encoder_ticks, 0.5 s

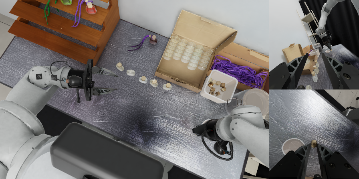R joints 31 -26 -74 -119 -69 -42 10, 225 -251 46, -15 18 -97, -42 88 22, 18. L joints 126 -59 -100 -108 -28 -38 -68, 249 116 190, 32 -95 6, -87 -32 -38, 47. Camera 115 -17 823, 21 10 -97, 41 -91 0
2398,1757,1201,689,1261,1575,2165,18,3483,1379,907,824,1731,1614,1278,47

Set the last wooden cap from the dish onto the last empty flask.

2082,1750,1428,790,1463,1573,1850,11,3483,1379,907,824,1731,1614,1278,47
